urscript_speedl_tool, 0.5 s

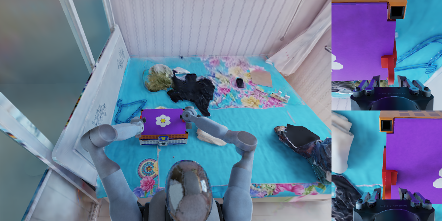R 151 1023 853, 0 79 62, -100 1 -2, 39. L -205 1022 849, -3 61 79, -100 -2 -2, 38. Camera 1236, 0 74 67, 100 0 0

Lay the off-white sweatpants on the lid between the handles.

speedl(in_tool([-0.032, -0.020, -0.095, 0.01, 0.00, 0.00]), a=5) # right
rq_move(148) # right
speedl(in_tool([-0.044, 0.015, -0.087, 0.00, 0.00, 0.00]), a=5) # left
rq_move(158) # left
